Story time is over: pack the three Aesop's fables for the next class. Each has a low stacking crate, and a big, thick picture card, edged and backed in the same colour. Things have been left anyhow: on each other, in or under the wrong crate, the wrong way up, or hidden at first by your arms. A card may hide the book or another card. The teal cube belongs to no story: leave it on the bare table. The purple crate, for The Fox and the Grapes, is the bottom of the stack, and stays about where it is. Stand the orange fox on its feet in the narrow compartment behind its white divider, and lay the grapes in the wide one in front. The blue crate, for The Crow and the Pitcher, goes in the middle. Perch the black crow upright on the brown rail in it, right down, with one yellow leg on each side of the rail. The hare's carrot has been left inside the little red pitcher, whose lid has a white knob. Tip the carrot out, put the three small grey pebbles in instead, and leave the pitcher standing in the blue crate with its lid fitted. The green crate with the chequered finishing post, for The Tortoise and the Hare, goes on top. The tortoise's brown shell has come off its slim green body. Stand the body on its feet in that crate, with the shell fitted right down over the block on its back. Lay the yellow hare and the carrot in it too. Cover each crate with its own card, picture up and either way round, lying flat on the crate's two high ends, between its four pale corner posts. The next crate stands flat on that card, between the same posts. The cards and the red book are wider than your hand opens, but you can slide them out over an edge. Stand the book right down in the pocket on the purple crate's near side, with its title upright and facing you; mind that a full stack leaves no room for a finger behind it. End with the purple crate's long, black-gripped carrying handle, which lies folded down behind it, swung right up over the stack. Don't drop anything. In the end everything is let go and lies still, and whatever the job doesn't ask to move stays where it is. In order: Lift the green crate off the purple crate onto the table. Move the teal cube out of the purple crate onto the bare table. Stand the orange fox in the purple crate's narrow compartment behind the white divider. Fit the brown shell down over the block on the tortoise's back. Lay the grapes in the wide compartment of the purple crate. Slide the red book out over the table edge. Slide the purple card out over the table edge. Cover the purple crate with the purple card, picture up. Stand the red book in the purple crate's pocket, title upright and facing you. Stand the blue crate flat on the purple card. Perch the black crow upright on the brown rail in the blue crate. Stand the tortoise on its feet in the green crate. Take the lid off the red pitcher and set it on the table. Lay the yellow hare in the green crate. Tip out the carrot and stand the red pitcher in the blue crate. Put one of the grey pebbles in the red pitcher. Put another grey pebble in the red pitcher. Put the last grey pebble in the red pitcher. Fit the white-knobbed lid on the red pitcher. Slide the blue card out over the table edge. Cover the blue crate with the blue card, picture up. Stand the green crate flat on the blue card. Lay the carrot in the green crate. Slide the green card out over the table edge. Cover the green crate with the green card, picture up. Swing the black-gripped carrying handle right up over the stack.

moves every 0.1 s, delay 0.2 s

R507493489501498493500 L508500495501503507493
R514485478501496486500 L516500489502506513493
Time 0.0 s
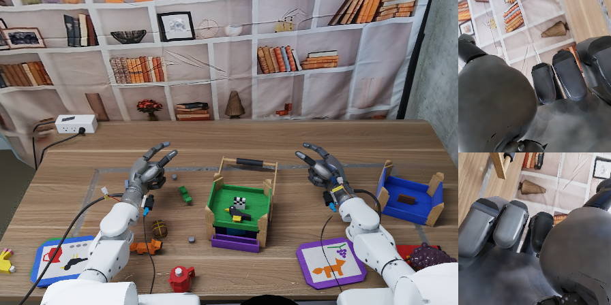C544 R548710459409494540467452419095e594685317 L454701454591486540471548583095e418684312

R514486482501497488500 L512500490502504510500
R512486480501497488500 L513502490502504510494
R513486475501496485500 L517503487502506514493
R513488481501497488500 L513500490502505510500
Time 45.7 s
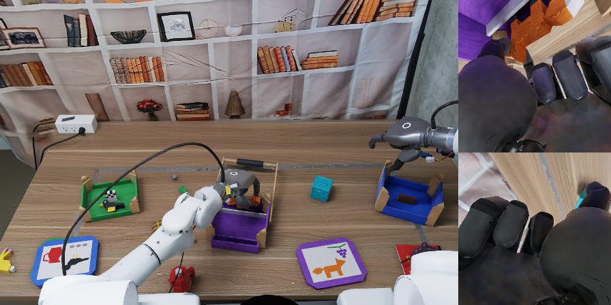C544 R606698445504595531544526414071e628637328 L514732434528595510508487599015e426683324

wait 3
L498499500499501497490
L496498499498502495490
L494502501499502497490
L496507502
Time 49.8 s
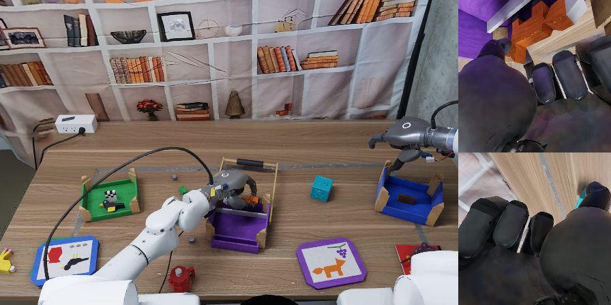C544 R606698445504595531544526414071e628637328 L512732434542590508511486598015e423682324

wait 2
L501499501499502497490
L502499501498504495490
L499502504500502498490
L499503505
L502505501
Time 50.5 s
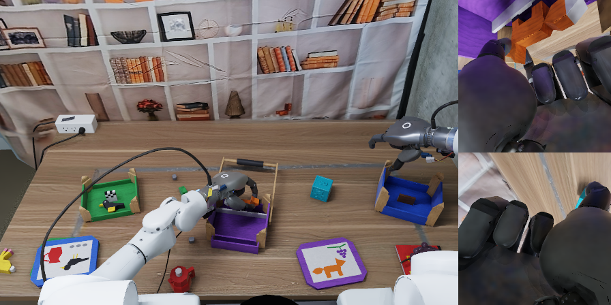C544 R606698445504595531544526414071e628637328 L512733434546589505513487598015e423682325

L503506500
L503507500
L502506500
L502505500
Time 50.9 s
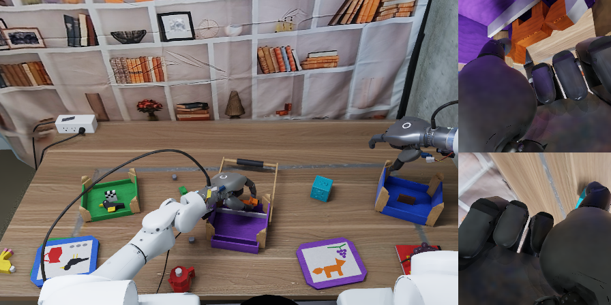C544 R606698445504595531544526414071e628637328 L512735434546589506513487598015e424682325

L502503500
L502503500
L502503500
L502502500
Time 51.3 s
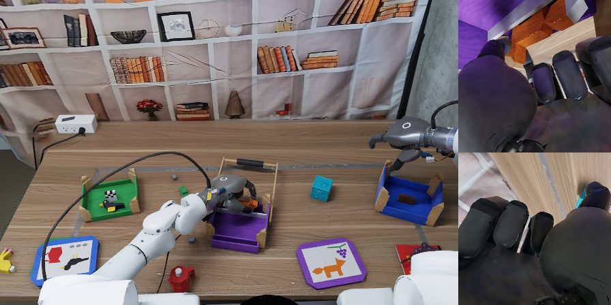C544 R606698445504595531544526414071e628637328 L512737434546589506513487598015e425682326

hold
hold
hold
hold
hold
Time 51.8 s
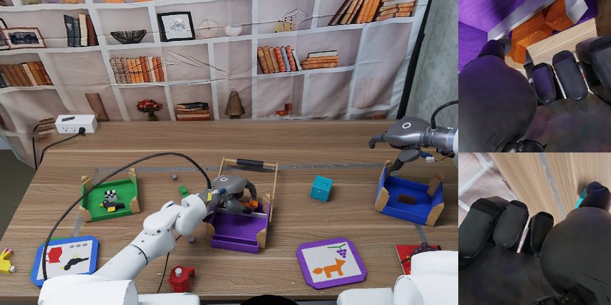C544 R606698445504595531544526414071e628637328 L512737434546589506513487598015e425682326

hold
L501500500500500500515
L500500500500500500515
L500500500500500500511
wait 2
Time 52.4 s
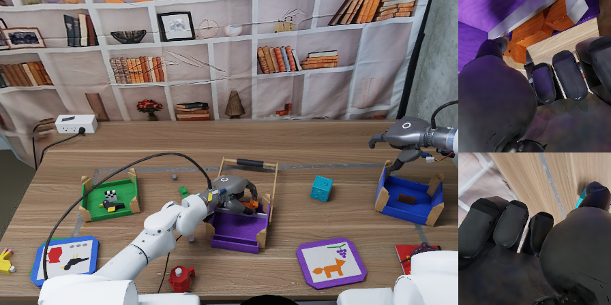C544 R606698445504595531544526414071e628637328 L513737434546589506513487598025e425682326

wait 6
L500492500
L500484500
L499466501503505504500
L498455500506509508500
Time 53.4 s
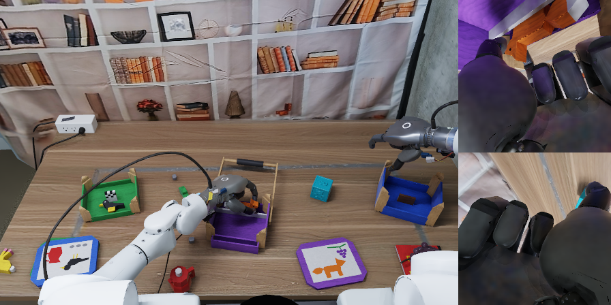C544 R606698445504595531544526414071e628637328 L513734434545589506514487598025e424681327

L489453502509512510500
L479461500510513511500
L467477499509512511511
L464485498508510510511
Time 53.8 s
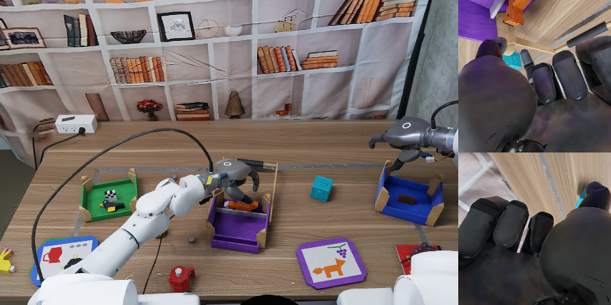C544 R606698445504595531544526414071e628637328 L509720432534594507531482593025e417676329

L469492498505507508506
L469494497505508508509
L466496496506509509508
L463497498506508508500
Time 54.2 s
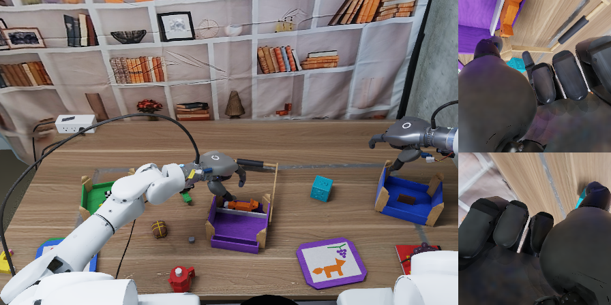C544 R606698445504595531544526414071e628637328 L498716430523597511546479586039e408669330

L462497498506508508509
L461497497506508509509
L462497497505507508505
L463497497505508508509
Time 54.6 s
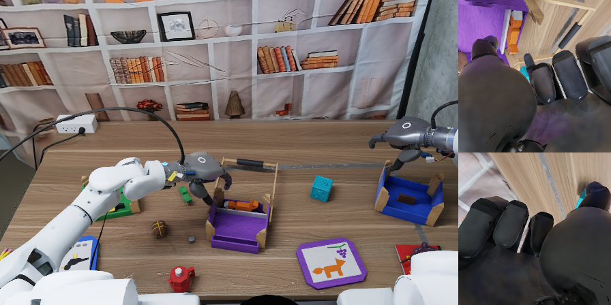C544 R606698445504595531544526414071e628637328 L481716427512598517561479577049e401662329

L462497496506508508508
L463496497506508508500
L463497496505508508508
L463497497506508508508
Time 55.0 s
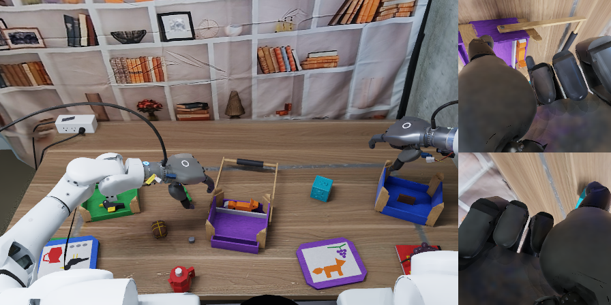C544 R606698445504595531544526414071e628637328 L467716424503597523572482567058e396655328

L464496497506508508505
L465498496505508508500
L464500496506509509500
L469500497505508507500
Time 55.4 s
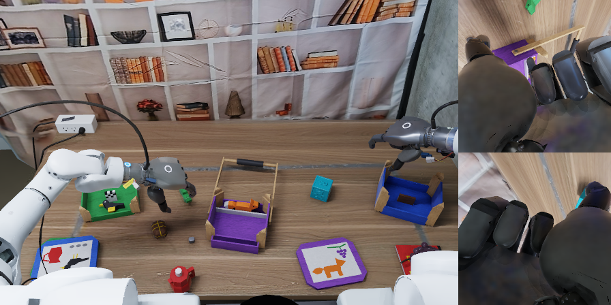C544 R606698445504595531544526414071e628637328 L455716422496595530581486557064e392651327

L473506496506509508500
L476513496507510509500
L485512495504507507500
L496514497502505504500
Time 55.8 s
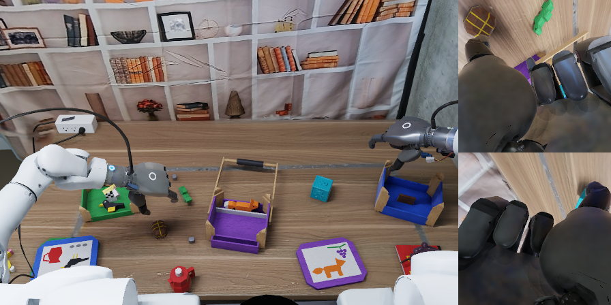C544 R606698445504595531544526414071e628637328 L442719420488591539589493545064e390647326

L500516499503505504500
L502515499502505503500
L503513498502504502500
L503510499502503501500
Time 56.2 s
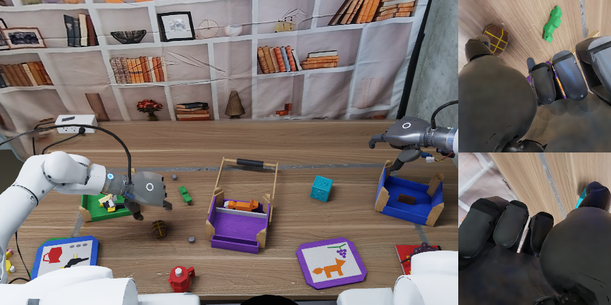C544 R606698445504595531544526414071e628637328 L440725419485589543592497538064e390647326

L502509498501502501500
L502510497500502502500
L503509498501502502500
L503508499501502501500
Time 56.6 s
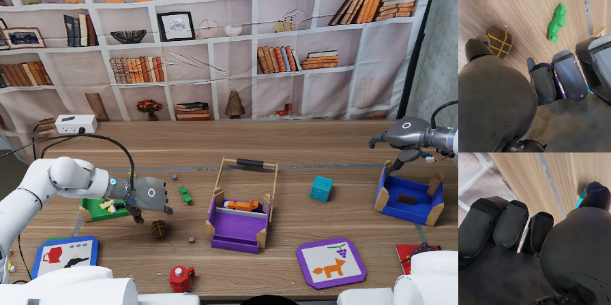C544 R606698445504595531544526414071e628637328 L440729420483587546594500535064e390648326

L503507499
L502505498
L501502499
hold
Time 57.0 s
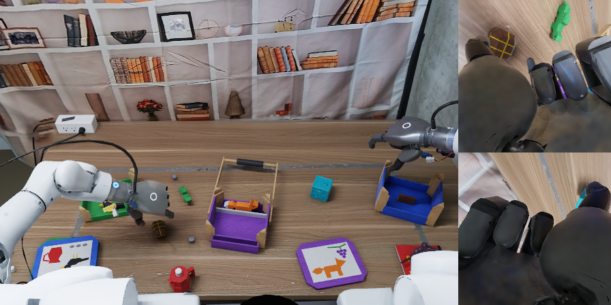C544 R606698445504595531544526414071e628637328 L441730419483587547594500534064e391649326

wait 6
L500503500
L501506500
L501508499
L501508499
L501508499
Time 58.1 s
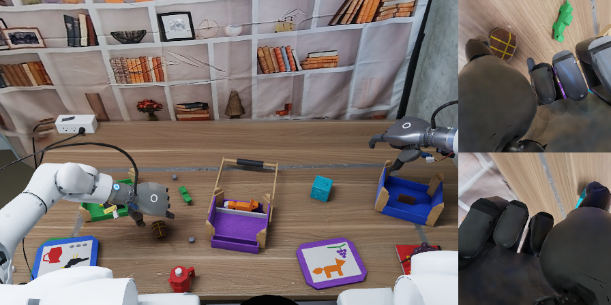C544 R606698445504595531544526414071e628637328 L441733419483587547594500534064e391650326

L501506500
L501507500
L500507500
L501508499
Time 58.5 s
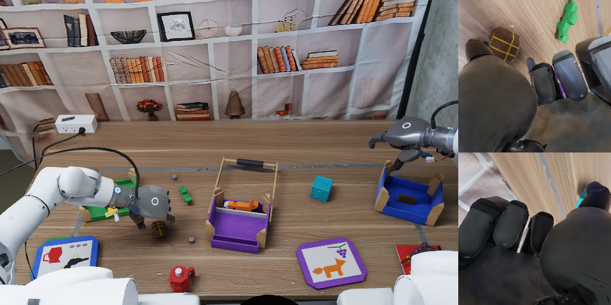C544 R606698445504595531544526414071e628637328 L441735419483587547594500534064e392651326

L501508499
L501508499
L500506500
L500506500
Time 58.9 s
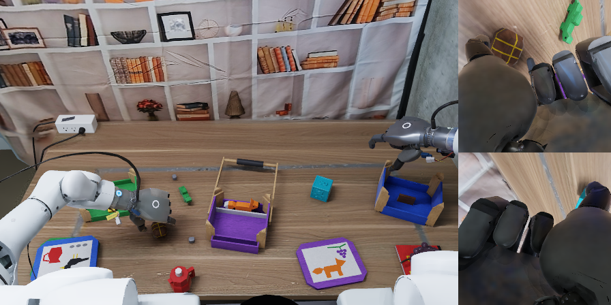C544 R606698445504595531544526414071e628637328 L441738419483587547594500534064e393652326

L501507500
L501508500
L501508499
L500507500
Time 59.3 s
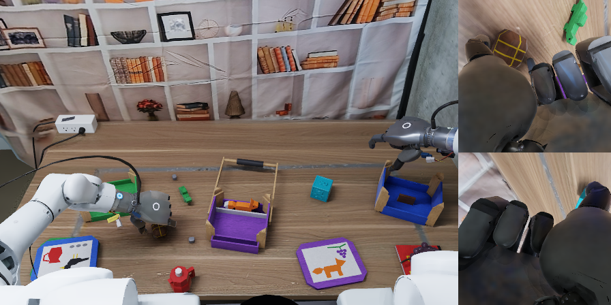C544 R606698445504595531544526414071e628637328 L441741419483587547594500534064e393653327

L500506500
L501503500500499501460
L501501500500499501460
L501500499500500500477
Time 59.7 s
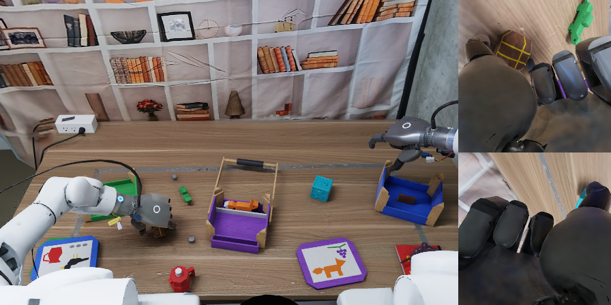C544 R606698445504595531544526414071e628637328 L441743419483587546594501534041e394654327

L501499500500500500479
L501499500500500500479
L500499500500500500479
hold
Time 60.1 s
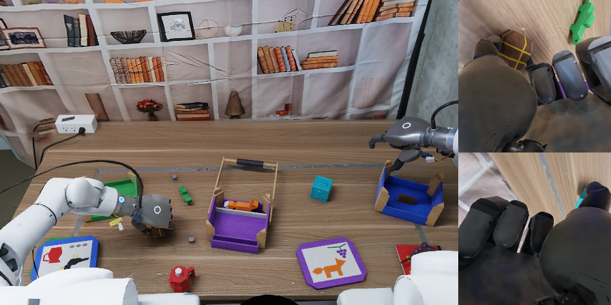C544 R606698445504595531544526414071e628637328 L441743419482587546594501534039e394654327

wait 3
L501485502
L502471504
L507471520501498500490
L511479532502498500490
L516484534501498500490
L516487534
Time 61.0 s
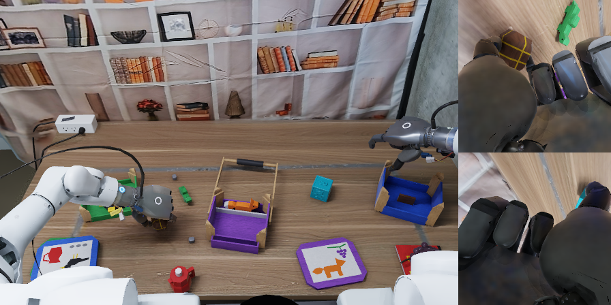C544 R606698445504595531544526414071e628637328 L444734426482587545593501536039e396652332

L517488536501498500490
L517489534
L516490534501498500490
L515492531501498500490
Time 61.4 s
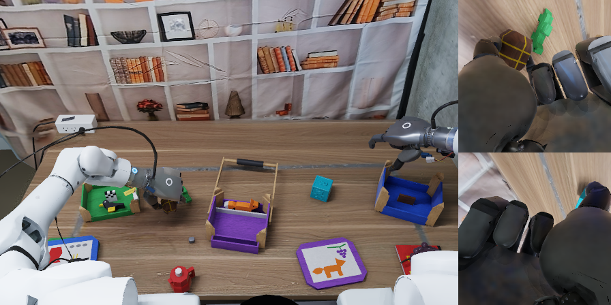C544 R606698445504595531544526414071e628637328 L450731437480587545592501538039e403652341

L513493527500498500490
L510494522
L506495514
L504500510501499500490
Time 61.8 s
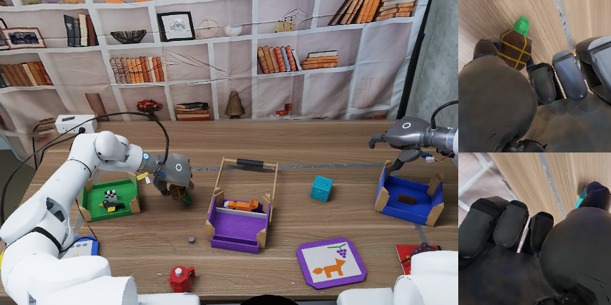C544 R606698445504595531544526414071e628637328 L455729448479587545591501540039e411651350

L503505509
L503507508
L503505507500499500490
L503504507
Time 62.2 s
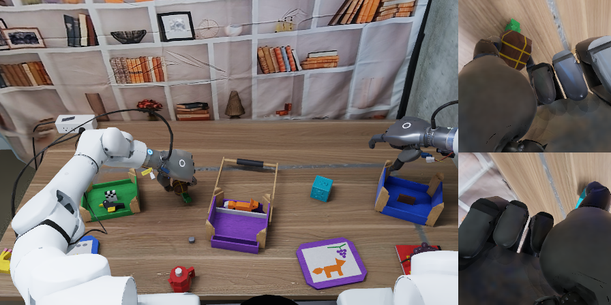C544 R606698445504595531544526414071e628637328 L456731450479587545591501541039e415650353

L503504507
L503504507
L502503507
L501501504
